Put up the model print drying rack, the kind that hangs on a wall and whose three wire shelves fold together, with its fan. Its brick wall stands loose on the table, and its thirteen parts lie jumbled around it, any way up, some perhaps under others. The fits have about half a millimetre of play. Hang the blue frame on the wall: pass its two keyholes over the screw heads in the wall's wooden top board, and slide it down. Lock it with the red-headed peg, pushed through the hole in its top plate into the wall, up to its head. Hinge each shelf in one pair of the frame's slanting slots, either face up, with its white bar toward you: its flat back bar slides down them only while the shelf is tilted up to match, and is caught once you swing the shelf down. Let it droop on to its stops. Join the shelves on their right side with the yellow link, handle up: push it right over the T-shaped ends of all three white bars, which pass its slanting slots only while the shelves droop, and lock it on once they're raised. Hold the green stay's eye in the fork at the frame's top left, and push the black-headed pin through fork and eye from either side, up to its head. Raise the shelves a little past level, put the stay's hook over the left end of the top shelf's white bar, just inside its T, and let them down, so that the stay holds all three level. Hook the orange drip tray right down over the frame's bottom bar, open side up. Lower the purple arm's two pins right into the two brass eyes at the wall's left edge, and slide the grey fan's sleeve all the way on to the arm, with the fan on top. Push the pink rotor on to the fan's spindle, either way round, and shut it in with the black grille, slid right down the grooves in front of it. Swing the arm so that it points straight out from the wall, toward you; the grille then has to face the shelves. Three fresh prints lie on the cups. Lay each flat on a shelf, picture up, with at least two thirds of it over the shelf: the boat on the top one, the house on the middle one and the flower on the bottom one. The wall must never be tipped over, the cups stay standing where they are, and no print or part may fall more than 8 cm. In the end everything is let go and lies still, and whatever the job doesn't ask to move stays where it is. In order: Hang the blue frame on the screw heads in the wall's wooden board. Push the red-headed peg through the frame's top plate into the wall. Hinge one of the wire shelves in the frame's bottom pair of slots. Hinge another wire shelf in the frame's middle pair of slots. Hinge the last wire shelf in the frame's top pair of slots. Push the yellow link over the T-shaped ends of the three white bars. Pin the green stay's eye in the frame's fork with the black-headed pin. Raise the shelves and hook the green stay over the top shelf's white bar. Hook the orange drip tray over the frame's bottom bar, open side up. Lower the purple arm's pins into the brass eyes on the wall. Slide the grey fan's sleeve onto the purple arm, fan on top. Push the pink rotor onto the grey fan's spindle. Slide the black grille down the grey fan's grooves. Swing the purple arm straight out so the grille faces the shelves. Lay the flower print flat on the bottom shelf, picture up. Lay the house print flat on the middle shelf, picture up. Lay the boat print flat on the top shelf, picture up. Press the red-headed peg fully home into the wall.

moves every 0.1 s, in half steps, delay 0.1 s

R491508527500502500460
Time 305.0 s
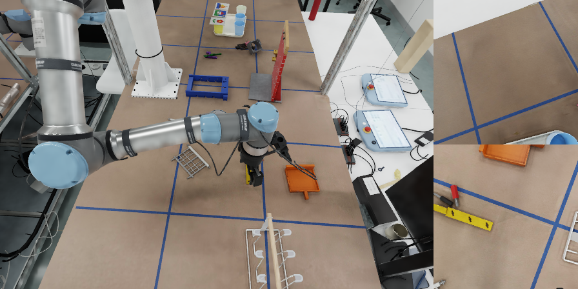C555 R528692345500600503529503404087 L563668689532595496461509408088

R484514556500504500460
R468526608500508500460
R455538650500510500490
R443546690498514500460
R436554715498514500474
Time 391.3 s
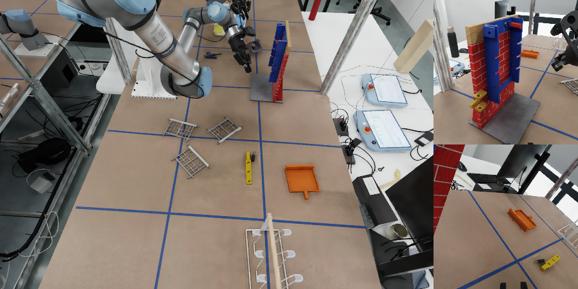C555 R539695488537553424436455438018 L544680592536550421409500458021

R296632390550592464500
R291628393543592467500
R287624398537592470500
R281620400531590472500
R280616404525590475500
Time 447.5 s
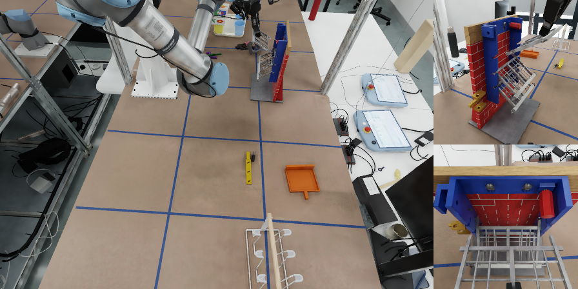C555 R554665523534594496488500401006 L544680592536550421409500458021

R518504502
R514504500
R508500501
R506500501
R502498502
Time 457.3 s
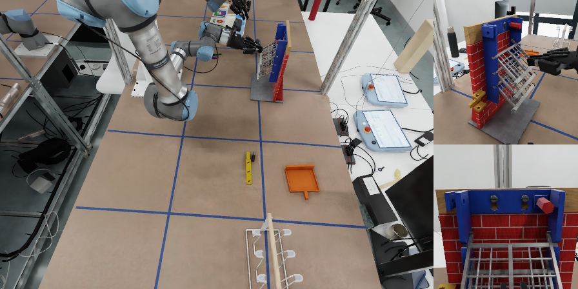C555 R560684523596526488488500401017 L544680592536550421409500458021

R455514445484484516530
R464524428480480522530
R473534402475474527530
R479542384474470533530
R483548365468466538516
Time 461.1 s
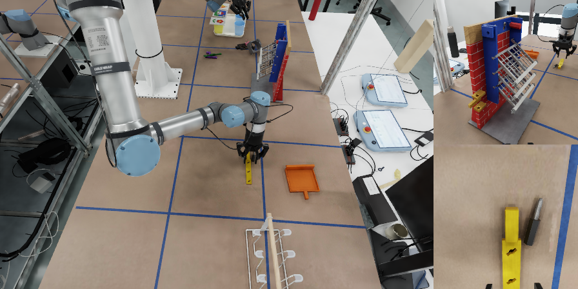C555 R539735382497595469600502495047 L544680592536550421409500458021

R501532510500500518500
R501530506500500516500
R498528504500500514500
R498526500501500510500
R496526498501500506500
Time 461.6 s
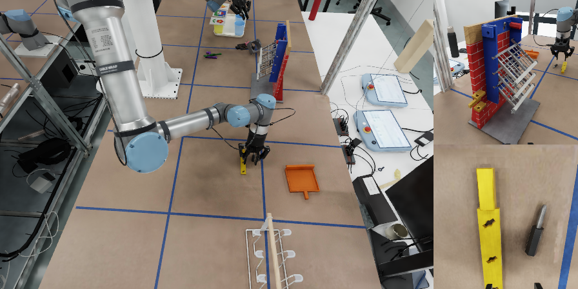C555 R540739383489594469599510495047 L544680592536550421409500458021

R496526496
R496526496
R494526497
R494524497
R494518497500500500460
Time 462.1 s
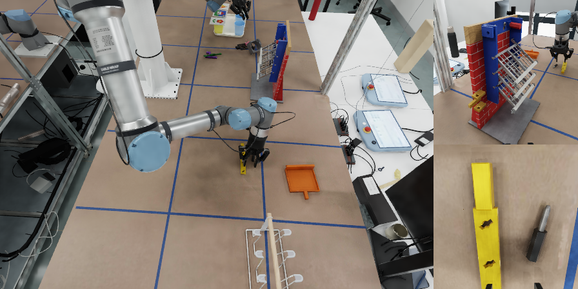C555 R539743383488594469599511495047 L544680592536550421409500458021

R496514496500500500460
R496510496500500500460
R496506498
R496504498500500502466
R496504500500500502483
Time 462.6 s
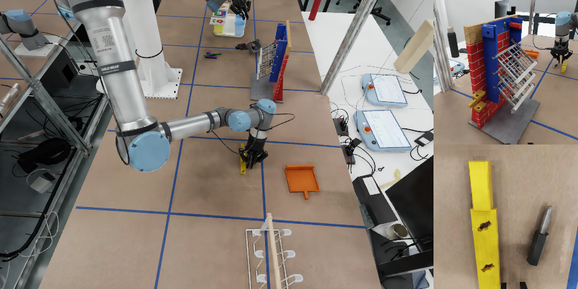C555 R539745382488594469599511496012 L544680592536550421409500458021

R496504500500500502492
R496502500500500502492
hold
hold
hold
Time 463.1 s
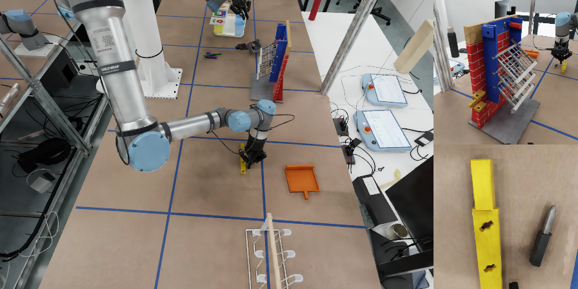C555 R539745382487594469599512495000 L544680592536550421409500458021

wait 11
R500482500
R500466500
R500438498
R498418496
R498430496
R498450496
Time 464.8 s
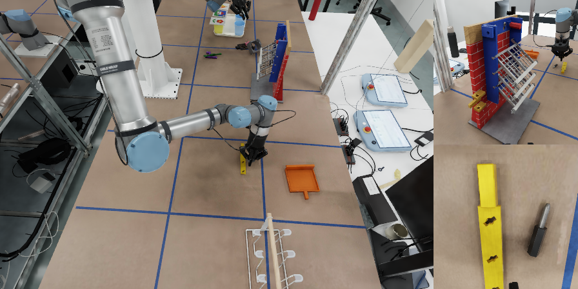C555 R539739383487594470599512496000 L544680592536550421409500458021

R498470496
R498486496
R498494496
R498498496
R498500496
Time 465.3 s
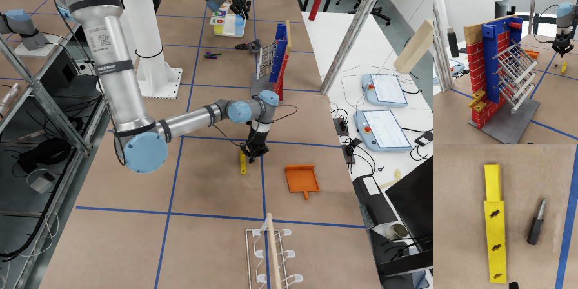C555 R539734382487594470599512496000 L544680592536550421409500458021

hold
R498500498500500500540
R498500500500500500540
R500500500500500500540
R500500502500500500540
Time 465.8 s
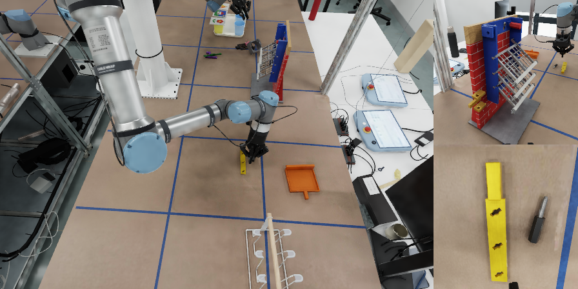C555 R539734382487594469599512496007 L544680592536550421409500458021

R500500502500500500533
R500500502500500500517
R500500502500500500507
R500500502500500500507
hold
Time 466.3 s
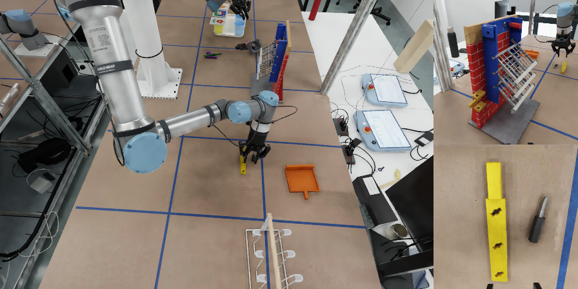C555 R539734382487594469599512495046 L544680592536550421409500458021

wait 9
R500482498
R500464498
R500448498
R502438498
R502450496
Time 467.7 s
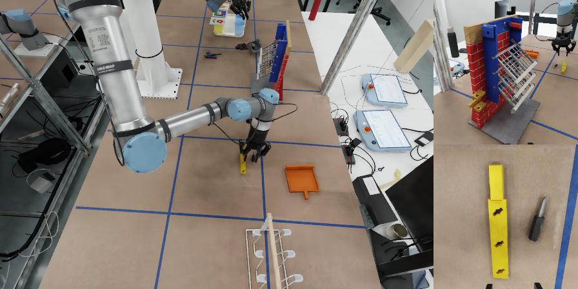C555 R539730383487594469599512496047 L544680592536550421409500458021

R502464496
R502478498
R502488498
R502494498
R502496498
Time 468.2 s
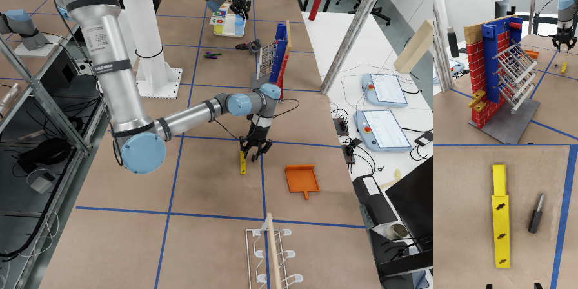C555 R539725382487594469599512496047 L544680592536550421409500458021

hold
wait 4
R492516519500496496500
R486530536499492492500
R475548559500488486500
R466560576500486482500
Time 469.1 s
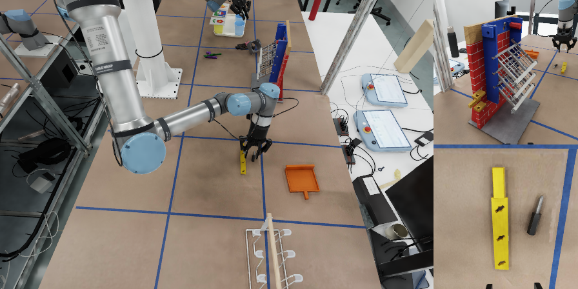C555 R538726384489595469599511497047 L544680592536550421409500458021

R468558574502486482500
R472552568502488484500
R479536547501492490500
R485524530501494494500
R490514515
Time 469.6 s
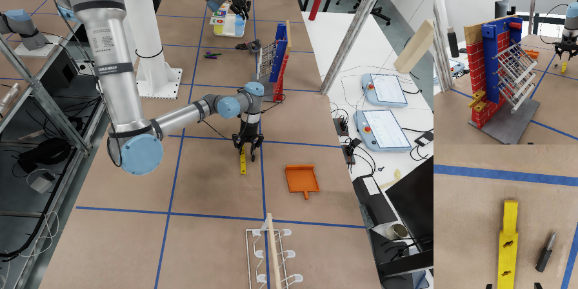C555 R535734394499595470600502503047 L544680592536550421409500458021

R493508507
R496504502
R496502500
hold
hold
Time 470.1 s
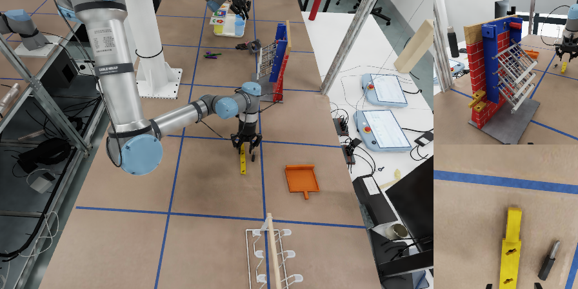C555 R534735395500595470600501505047 L544680592536550421409500458021

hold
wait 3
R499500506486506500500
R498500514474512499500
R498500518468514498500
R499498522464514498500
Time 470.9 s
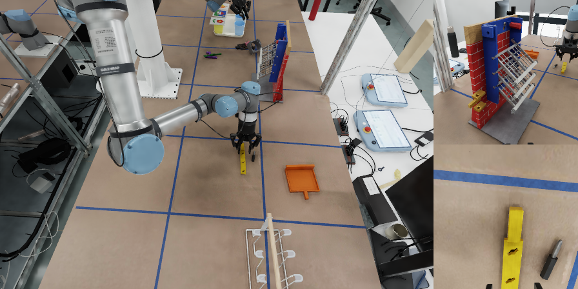C555 R533735396499594465600501502047 L544680592536550421409500458021

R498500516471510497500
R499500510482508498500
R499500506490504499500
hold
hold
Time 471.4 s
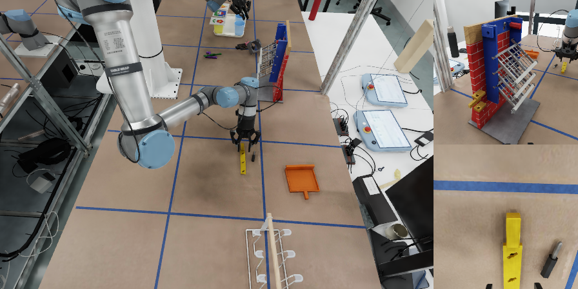C555 R533735398498589454600500497047 L544680592536550421409500458021

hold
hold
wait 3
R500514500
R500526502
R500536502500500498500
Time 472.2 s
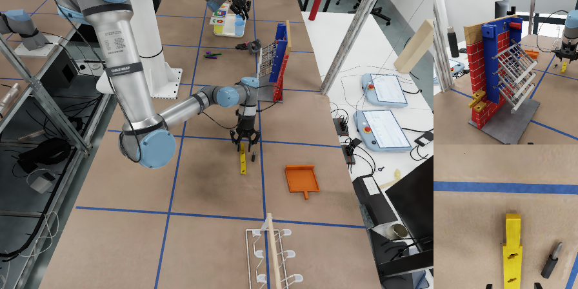C555 R533735398498588453600500497047 L544680592536550421409500458021

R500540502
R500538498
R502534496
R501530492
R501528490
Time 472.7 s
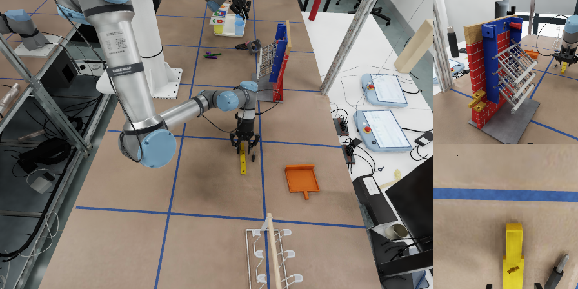C555 R533741398499588453600500497047 L544680592536550421409500458021

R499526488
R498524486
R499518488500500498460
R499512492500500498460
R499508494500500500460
